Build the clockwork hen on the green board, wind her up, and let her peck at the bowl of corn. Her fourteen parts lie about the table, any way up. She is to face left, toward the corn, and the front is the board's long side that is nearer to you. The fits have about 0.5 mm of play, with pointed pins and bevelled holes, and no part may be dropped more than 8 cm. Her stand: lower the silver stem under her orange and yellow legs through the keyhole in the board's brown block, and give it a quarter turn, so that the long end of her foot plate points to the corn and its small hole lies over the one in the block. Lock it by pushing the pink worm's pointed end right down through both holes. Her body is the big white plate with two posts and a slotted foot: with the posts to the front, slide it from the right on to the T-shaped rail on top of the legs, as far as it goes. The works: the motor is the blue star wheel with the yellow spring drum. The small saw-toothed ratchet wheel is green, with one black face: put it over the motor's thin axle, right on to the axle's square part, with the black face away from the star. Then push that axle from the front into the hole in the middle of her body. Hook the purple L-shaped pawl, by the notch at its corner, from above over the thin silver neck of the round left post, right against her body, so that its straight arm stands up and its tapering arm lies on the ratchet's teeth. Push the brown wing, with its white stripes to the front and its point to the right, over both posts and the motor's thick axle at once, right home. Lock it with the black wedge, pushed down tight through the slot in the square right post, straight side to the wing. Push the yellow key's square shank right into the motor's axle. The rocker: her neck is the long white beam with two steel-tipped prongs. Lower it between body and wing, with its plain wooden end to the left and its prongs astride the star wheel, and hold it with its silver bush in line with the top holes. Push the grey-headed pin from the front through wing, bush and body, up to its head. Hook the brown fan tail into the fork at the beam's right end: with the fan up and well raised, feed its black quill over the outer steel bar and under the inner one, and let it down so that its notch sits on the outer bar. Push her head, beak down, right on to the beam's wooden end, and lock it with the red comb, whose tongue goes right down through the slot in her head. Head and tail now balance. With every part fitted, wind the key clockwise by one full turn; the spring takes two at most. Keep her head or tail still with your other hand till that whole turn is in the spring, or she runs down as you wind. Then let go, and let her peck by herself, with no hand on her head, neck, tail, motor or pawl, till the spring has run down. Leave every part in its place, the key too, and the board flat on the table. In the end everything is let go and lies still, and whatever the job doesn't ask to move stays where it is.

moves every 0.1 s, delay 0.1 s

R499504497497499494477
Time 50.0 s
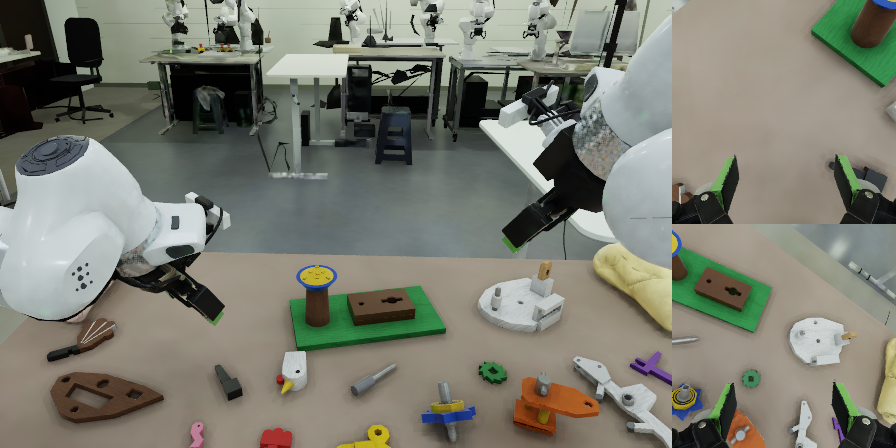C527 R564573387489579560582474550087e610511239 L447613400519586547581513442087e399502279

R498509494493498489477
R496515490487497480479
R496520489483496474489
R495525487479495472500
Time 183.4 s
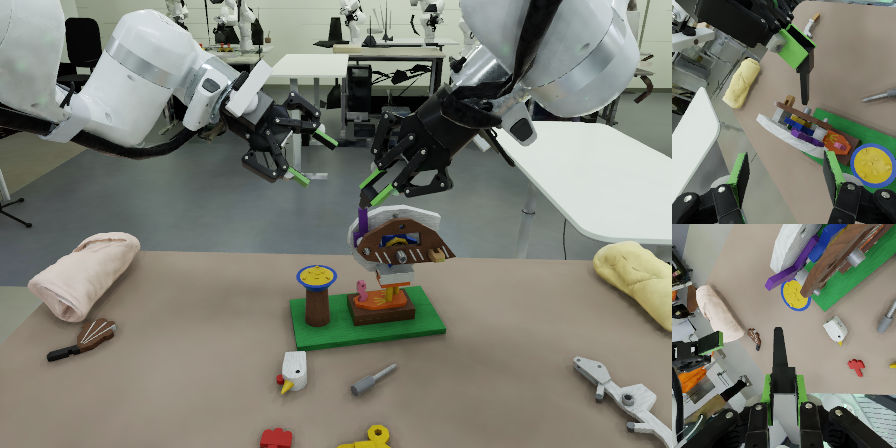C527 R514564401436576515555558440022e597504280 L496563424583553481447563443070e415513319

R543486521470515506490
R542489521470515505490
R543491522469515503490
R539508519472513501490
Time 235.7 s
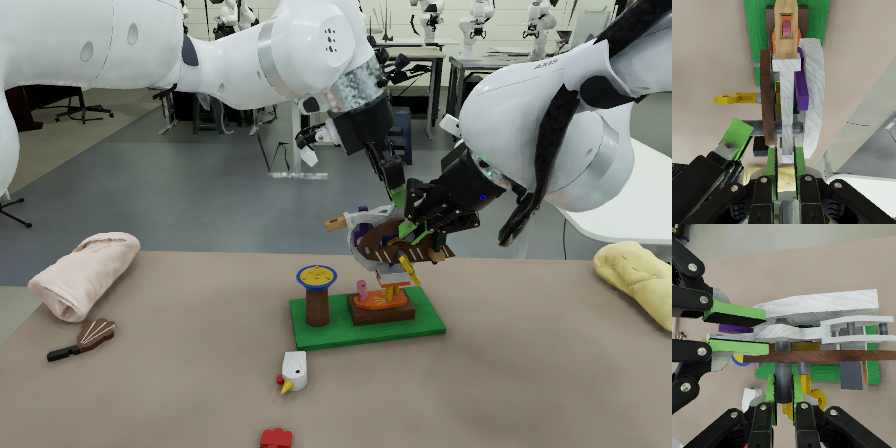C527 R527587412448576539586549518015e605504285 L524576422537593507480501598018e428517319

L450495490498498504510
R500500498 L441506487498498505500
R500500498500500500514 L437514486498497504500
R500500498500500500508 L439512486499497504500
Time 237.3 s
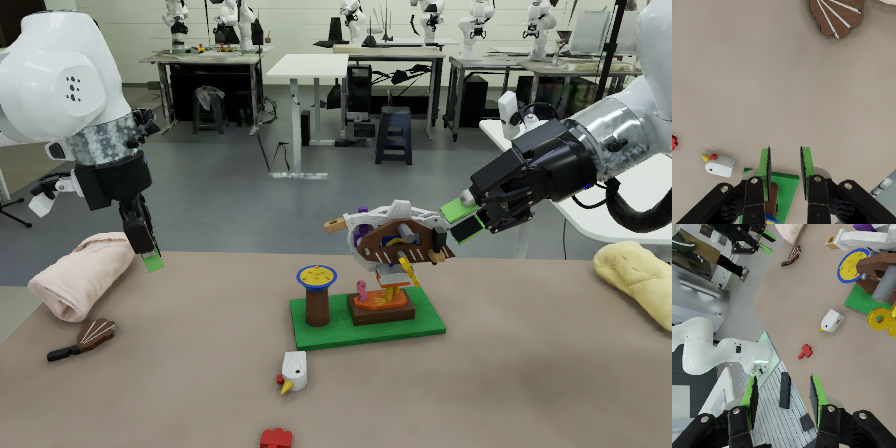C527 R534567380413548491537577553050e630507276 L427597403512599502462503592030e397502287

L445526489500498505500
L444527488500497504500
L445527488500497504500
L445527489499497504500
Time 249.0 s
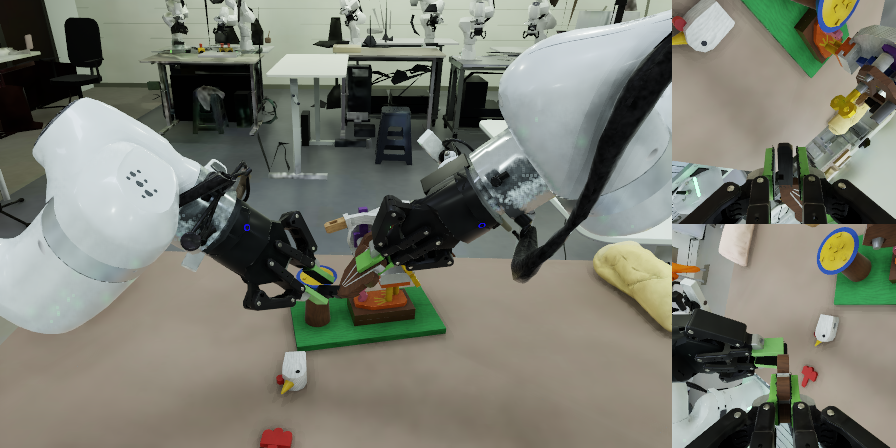C527 R508579375425565516566570526011e620504273 L497590377567570525533441574022e384504282

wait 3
L495493498
L489487496
L487475499501500501540
L490468504501501502540
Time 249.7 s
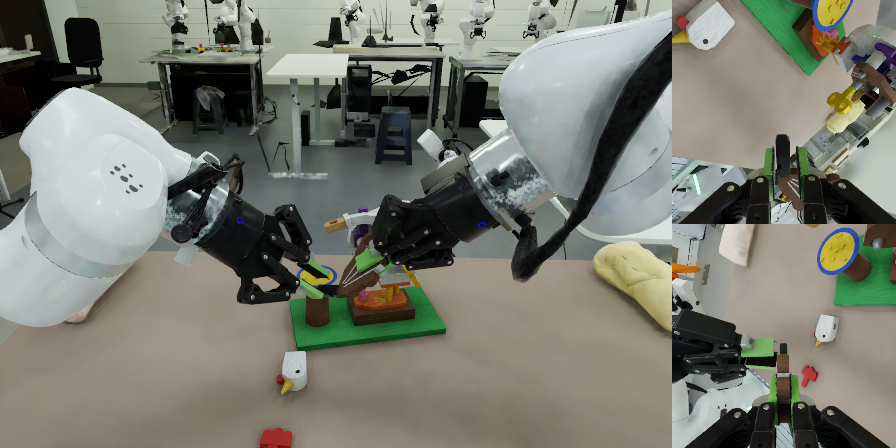C527 R508579375425565516566570526011e620504273 L494585377567569526533441573023e382504280

R507493507503496499490 L507459519503502503540
R514485514506492497490 L519456530504503504537
R528473527511485495490 L527457538505502505528
R536469534515480493490 L527459538504502506520
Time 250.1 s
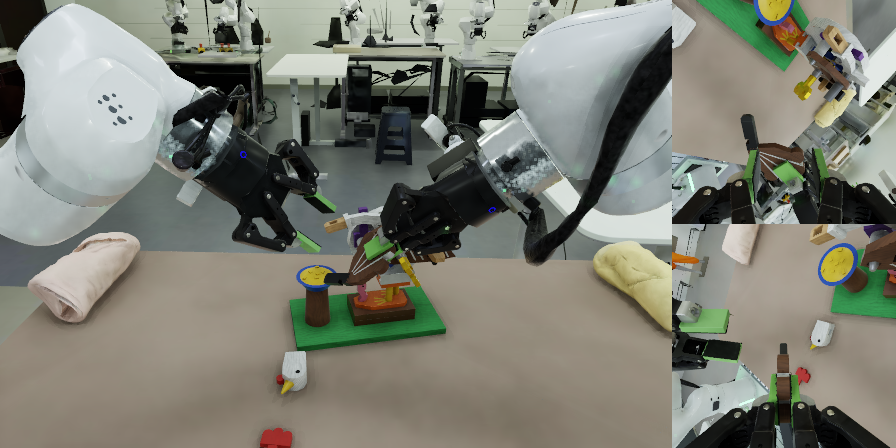C527 R513574379426566514565566538011e620504274 L498568385565570528537438569054e385504277

R542470542516477492490 L526460539505503506511
R542475543517474492490 L527461540505504506500
R542482546517472493490 L528468542505503506500
R544486547517472494490 L527472540505503506500
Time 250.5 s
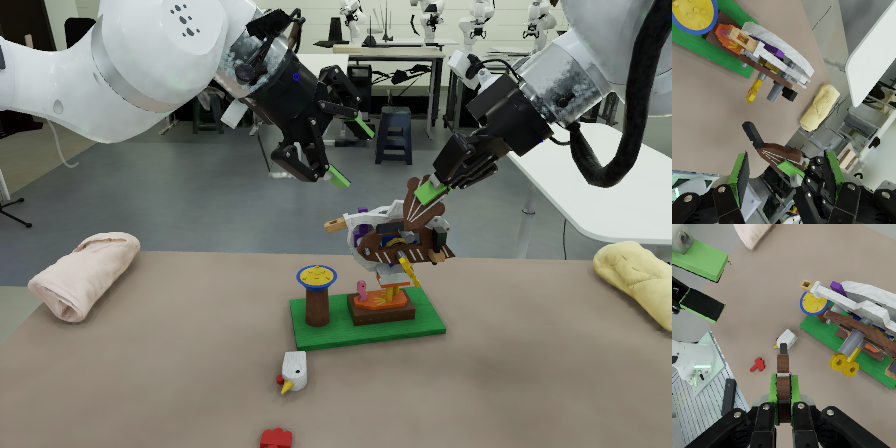C527 R531563395430571506551544574011e616504280 L509551401561573531545435561070e399502286

R545495547517471494490 L520481530503502504500
R543500546517470495490 L514488521502501503500
R542510546516471497490 L505496510
R541514546515472498490 L501499504
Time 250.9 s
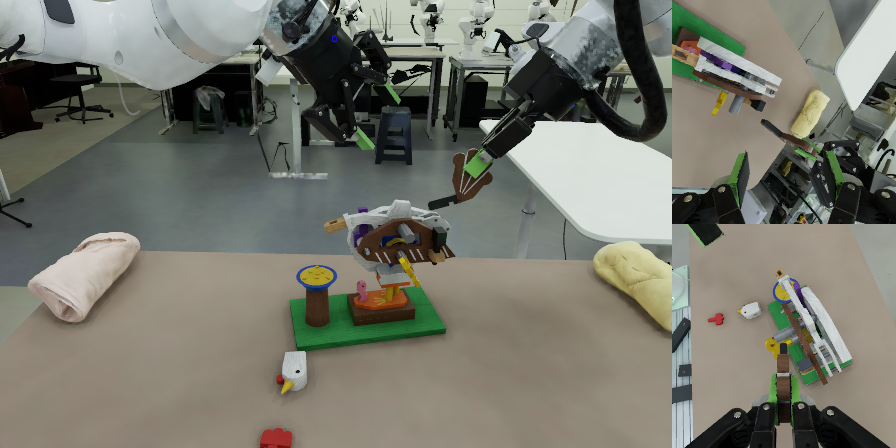C527 R551562414436577496516518597011e602507298 L517544412558574533550435557070e409504295

R536519539513475499490 L498502500
R530520535511477499490
R506516518506487500490
R487511505502496500490
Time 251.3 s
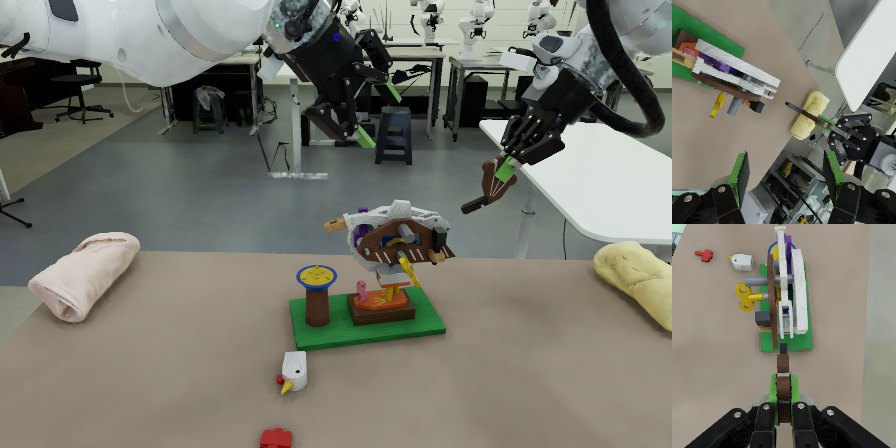C527 R565570429441580488481500598011e592516317 L517544412558574534550435557070e409504296

R482502497
R495500499
R503501501
hold
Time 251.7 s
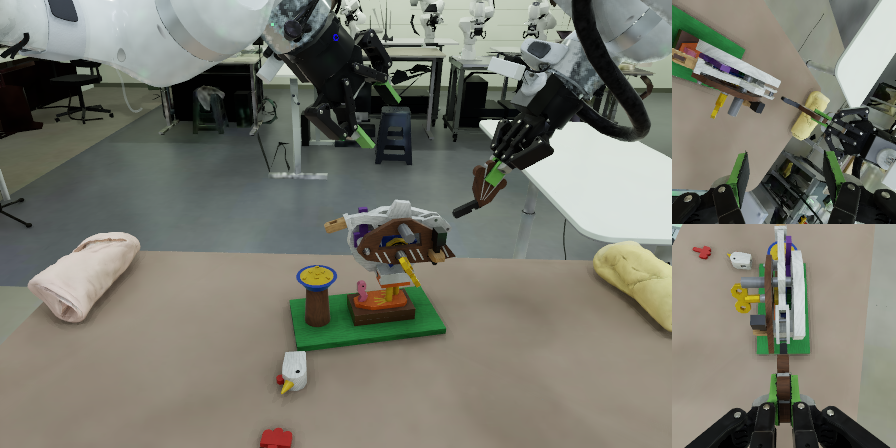C527 R562571429441580488480499598011e591517318 L517544412558574533550435557070e409504296

R496501501
R498501501
hold
hold
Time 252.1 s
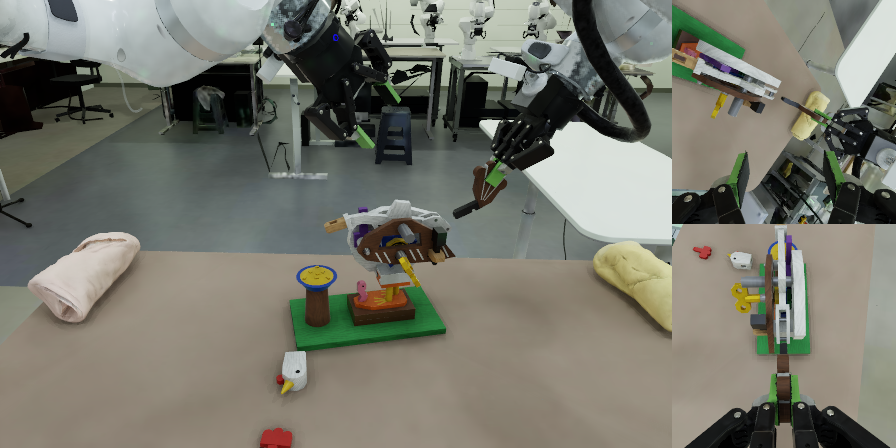C527 R562572429441580488479499598011e591517318 L517544412558574533551435557070e409504296

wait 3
R495502499
R490504498500499501490
R488505497
R490504497
R492503497
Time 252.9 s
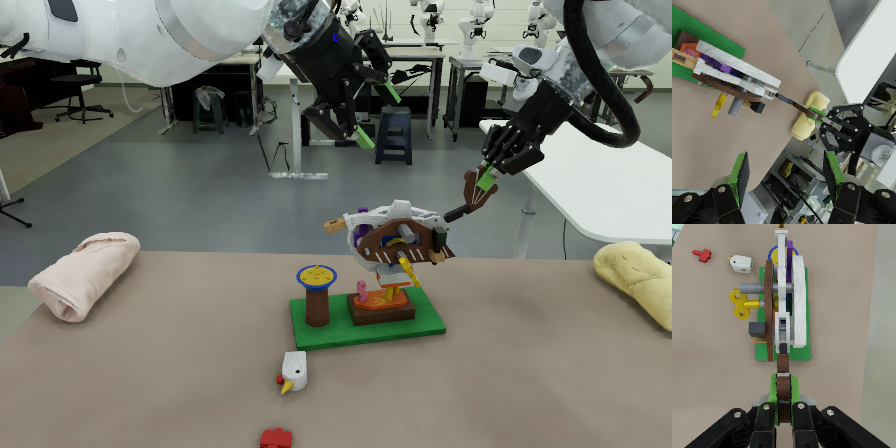C527 R558574429440579488479499598011e590517318 L517544412558574533551435557070e409504296

R491503497
R495503498
hold
R502499499
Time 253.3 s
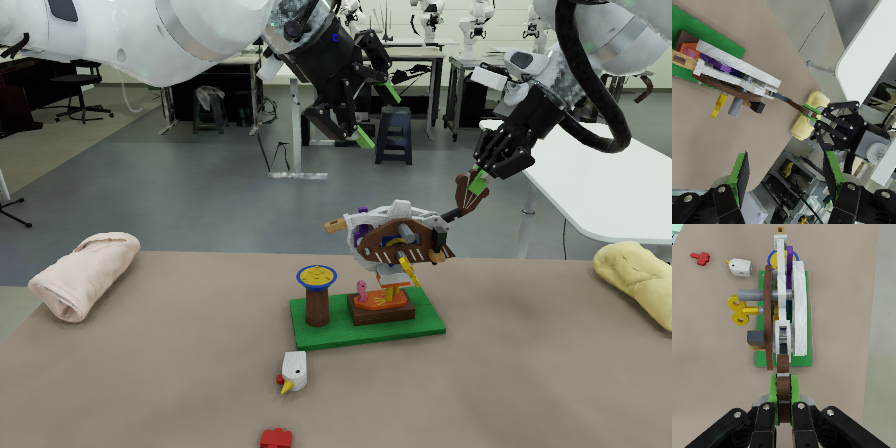C527 R555575428440579488479499598011e589517317 L517544412558574533551435557070e409504296

R502499499
hold
hold
hold
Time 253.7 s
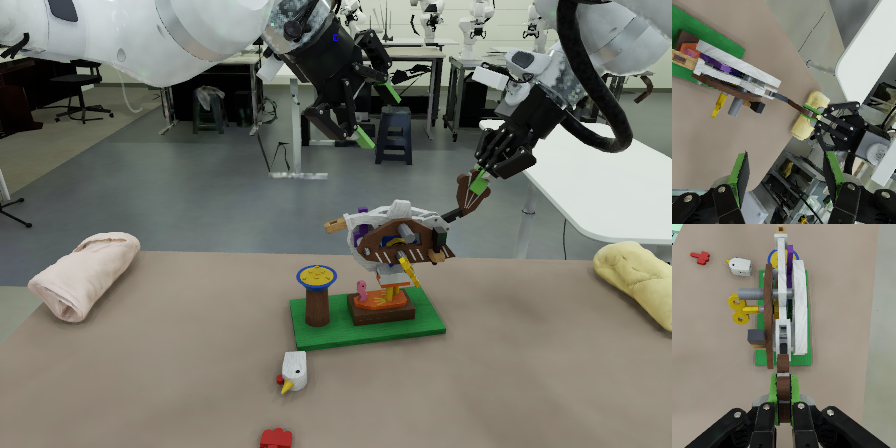C527 R555575428440579488479499598011e589516317 L517544412558574533551435557070e409504296

hold
R496501499
R493503499500499500490
R491504499
R491505500
R492505500
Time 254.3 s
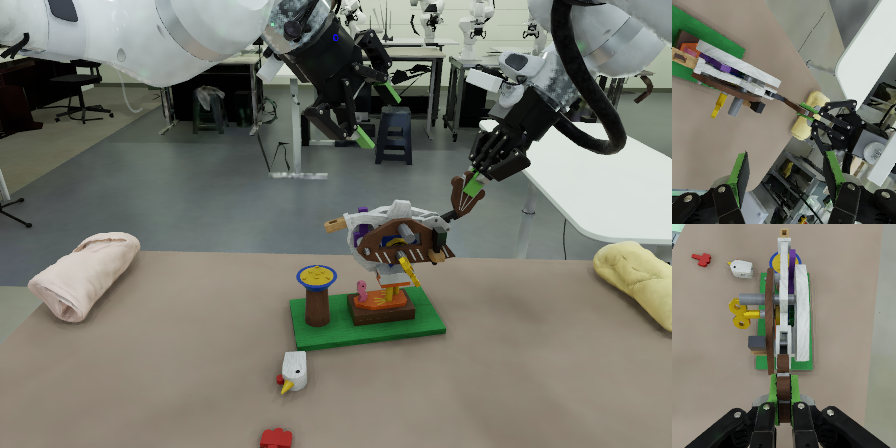C527 R552576427440579487478499597011e589516316 L517544412558574533551435557070e409504296

R492504499500499500490
R496502500
hold
hold
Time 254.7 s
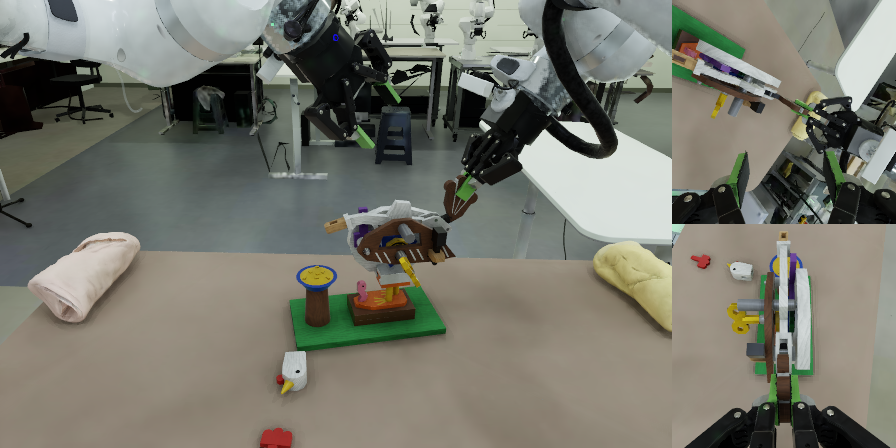C527 R550577427440579487477499597011e588517316 L517544412558574533551435557070e409504296

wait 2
R501501501499500503490
R503502500498501506490
R505503501498501508490
R504503500499500508490
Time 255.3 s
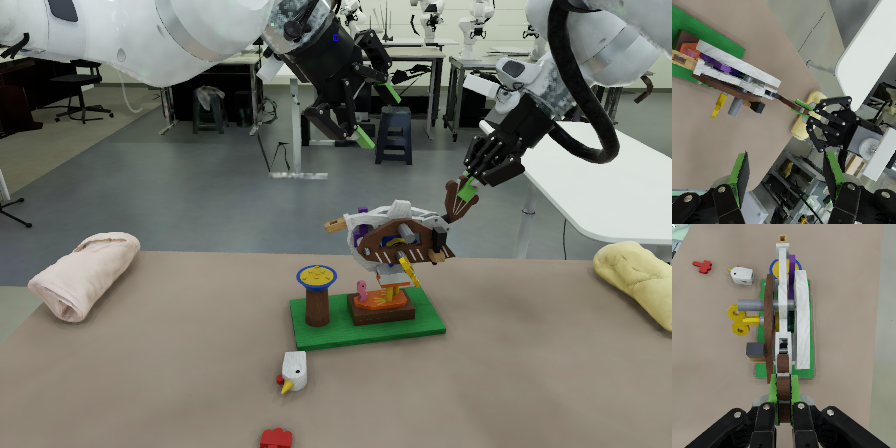C527 R551577427436576486478500597011e589517318 L517544412558574533551435557070e409504296

R502502501499500508490
R502503501498500508490
R503503501498500507490
R502503501498500507490
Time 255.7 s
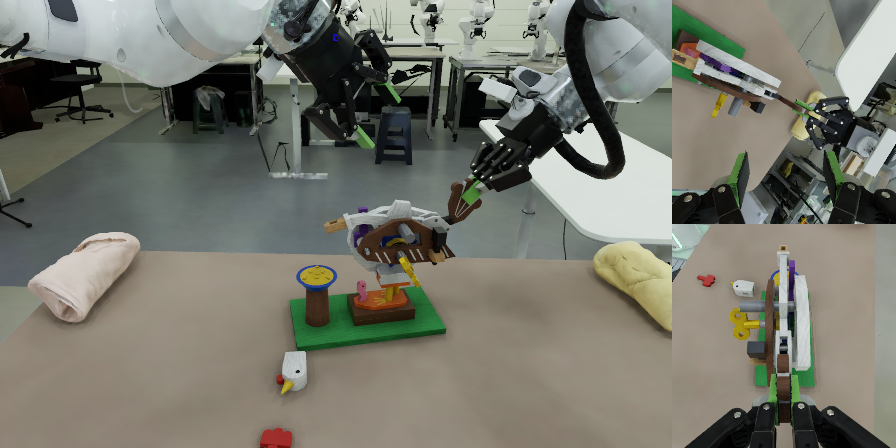C527 R553579427428568484478499598011e591518320 L517544412558574533551435557070e409504296

R500500501499500504490
R500500500
hold
hold
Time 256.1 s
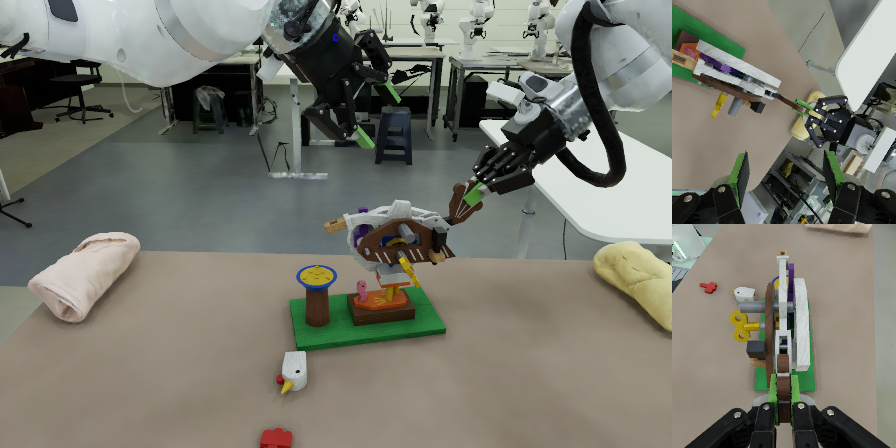C527 R553579427425564483478499597011e592519321 L517544412558574533551435557070e409504296

hold
hold
R502502500500500503490
R503504501499500506490
R503506501499500508490
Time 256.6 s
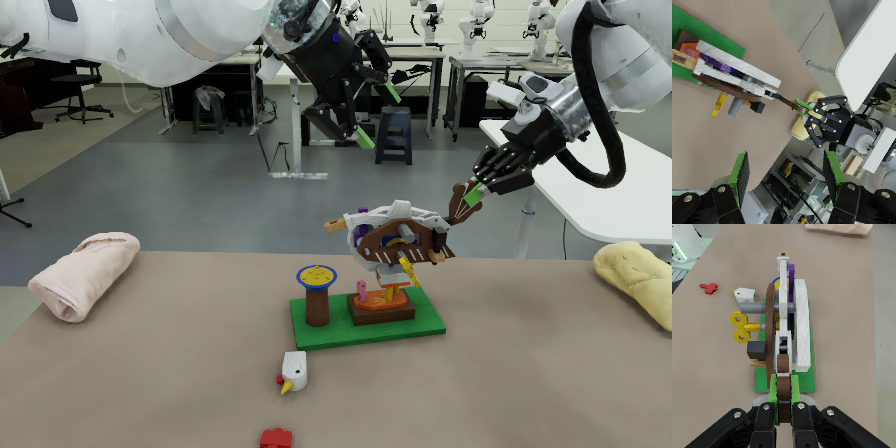C527 R553579427424562483478499598011e592519321 L517544412558574533551435557070e409504296

R503507502499500507490
R501505501499500507490
R502503501499499508490
R502503501498499508490
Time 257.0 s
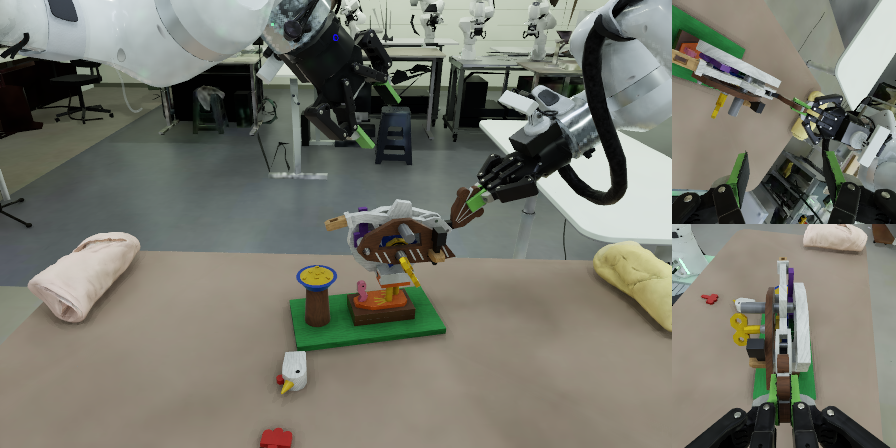C527 R555582427418554482478498598011e594521324 L517544412558574533551435557070e409504296

R502503501498500507490
R501502501499500507490
R502502501499500508490
R502503501498500508490
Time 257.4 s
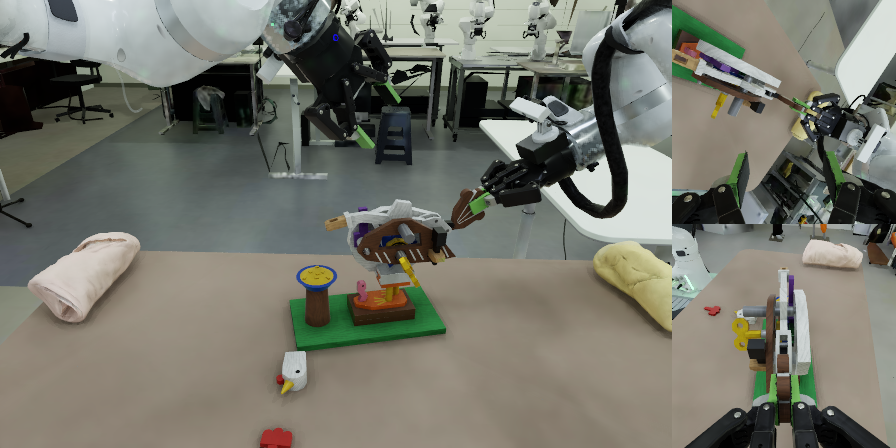C527 R556582428412544481478498598011e595523327 L517544412558574533551435557070e409504296

R501503502498499507490
R500501501500499503490
hold
hold
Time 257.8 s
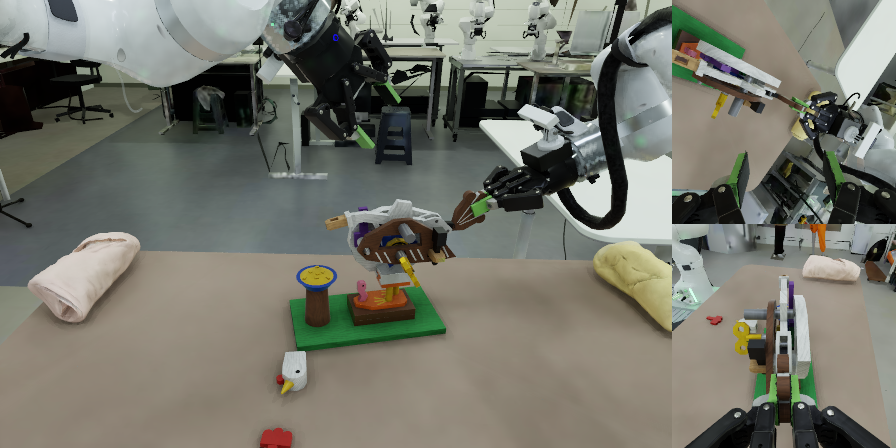C527 R556583428410538480478498597011e597525330 L517544412558574533551435557070e409504296

hold
hold
hold
L494498497503505501480
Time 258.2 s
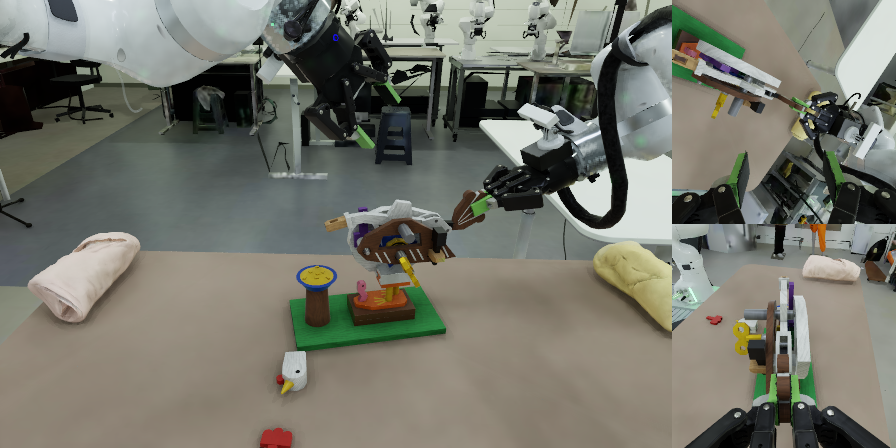C527 R556583428410538480478498597011e597525329 L517544412558574533551435557070e409504295

R499500500 L488496495506510503480
R499499500500500500514 L476494491510518505483
R500499500500500500510 L470494488514523507492
R509496502500500500510 L466494486516526506500
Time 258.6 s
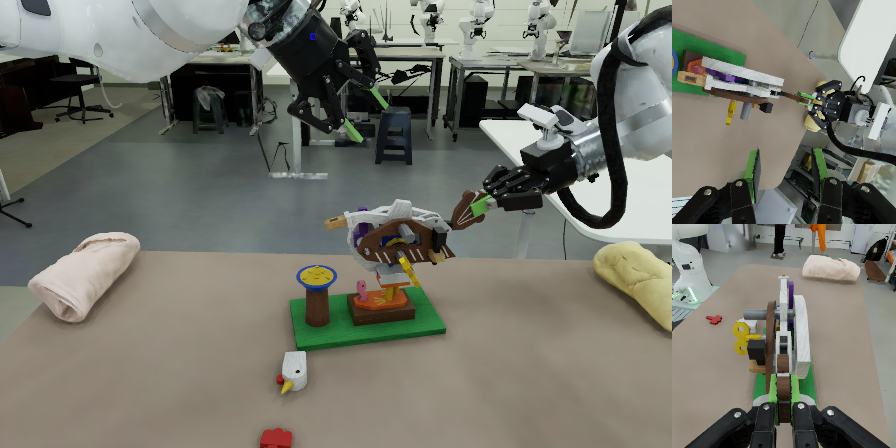C527 R556583428410538480478498597015e597525329 L510542410560574531564433537049e405503292

R518493504 L465495485517527506500
R524484504502498499532 L465497486518527506500
R524480502504496497532 L466498486518526506500
R490475490511490491529 L467499485518526505500
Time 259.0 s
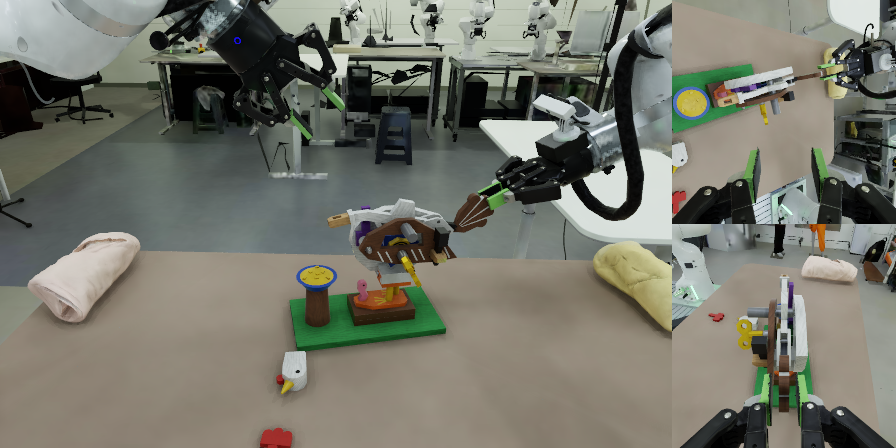C527 R563579429410539480477496597028e598524329 L495540404564573526577436490049e394502286

R459474477518486486520 L466499485518527505500
R436480470521482483511 L465500486519527504500
R439490469521481484500 L465501486520526504500
R448506472519479485500 L465504486520525503500
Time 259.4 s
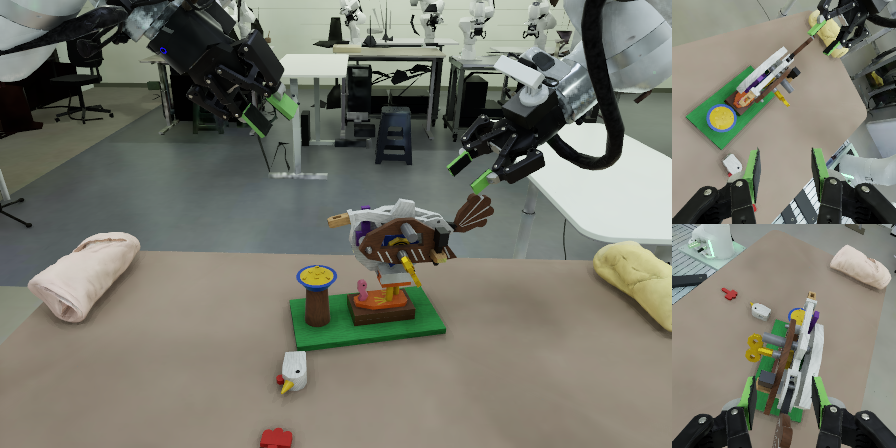C527 R546568420426562474453478585053e593517319 L481539398568571520567452443049e383504280

R445512473518478484500 L465504485520526503500
R444520472516477485500 L464505486520526503500
R448527475514477486500 L464506486520525503500
R454536478512478487500 L465507486521525502500
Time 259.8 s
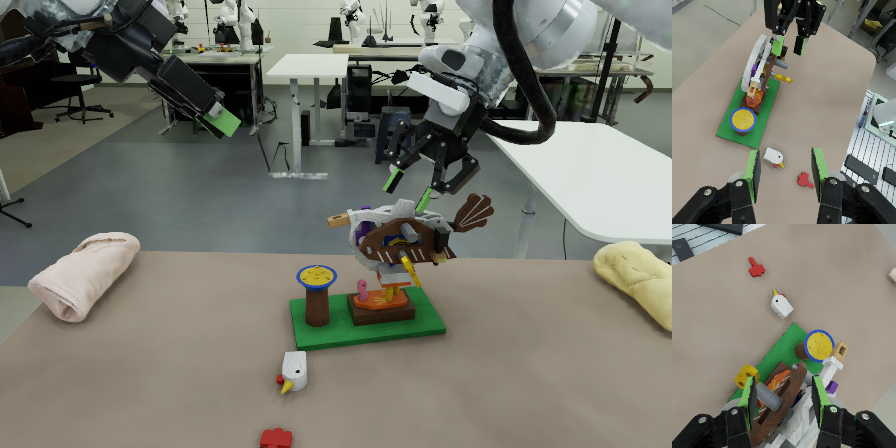C527 R522574407451582471422474557053e585514311 L466540392572568514539478411049e370508274

R454538479510478487500 L465508486521525501500
R455543480508479488500 L465510486521524501500
R458546483507480489500 L465511486522524501500
R461549484505481490500 L465512486522524500500
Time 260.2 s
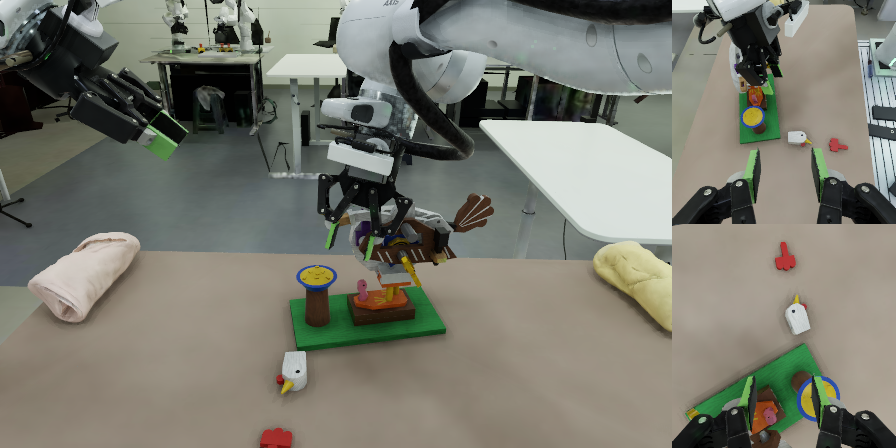C527 R502591397477593471404484524053e574518310 L451543386575566509502510401049e357515270

R463549483504481489500 L464513486522524500500
R466549486503483490500 L466513487521523499500
R469549488503485492500 L468513488520521499500
R484537492501491496500 L476511492515515499500
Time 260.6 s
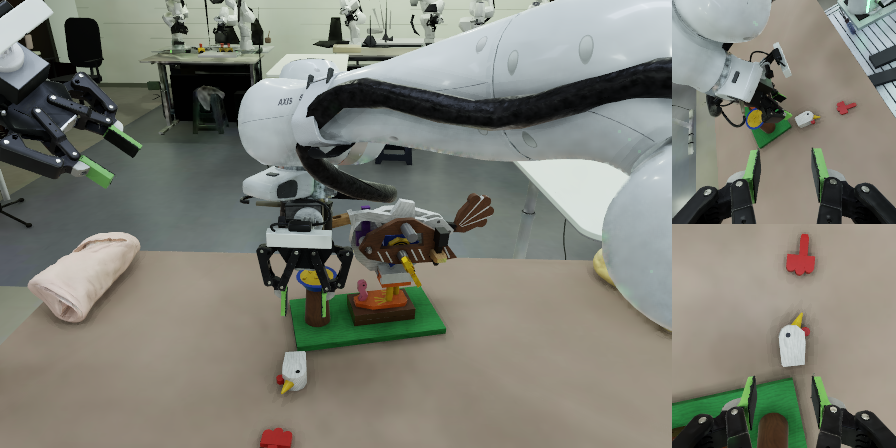C527 R487613389499596473400498496053e562527313 L437548380578563503469542415049e344526266

R496527495 L484508495509510500500
R503509499 L495504499504505501500
R501502500 L499502502
R499498500 L500501502
